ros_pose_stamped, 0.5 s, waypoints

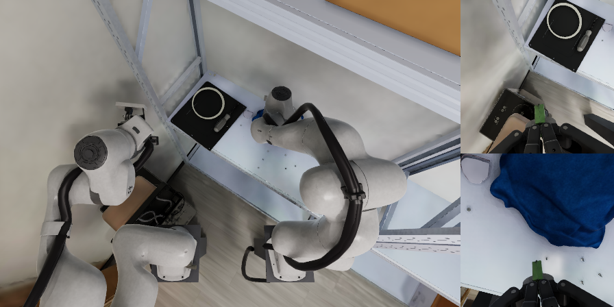R 502 -170 114, 1 -1 -100, -6 -100 1, 0. L 345 303 398, 46 1 -89, 1 -100 -1, 0. Camera 26 20 1161, 33 -1 -94, 0 -100 1
right_pose: {position: {x: 0.5019, y: -0.1702, z: 0.1137}, orientation: {x: 0.999, y: -0.031, z: 0.007, w: 0.006}}
right_gripper: {position: 0.0000}
left_pose: {position: {x: 0.3451, y: 0.3027, z: 0.3983}, orientation: {x: -0.971, y: -0.003, z: -0.239, w: 0.004}}
left_gripper: {position: 0.0002}

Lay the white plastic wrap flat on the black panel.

right_pose: {position: {x: 0.4248, y: -0.3564, z: 0.1136}, orientation: {x: 0.978, y: 0.207, z: 0.002, w: 0.001}}
left_pose: {position: {x: 0.3451, y: 0.3027, z: 0.3983}, orientation: {x: -0.971, y: -0.003, z: -0.238, w: 0.004}}
left_gripper: {position: 0.0000}
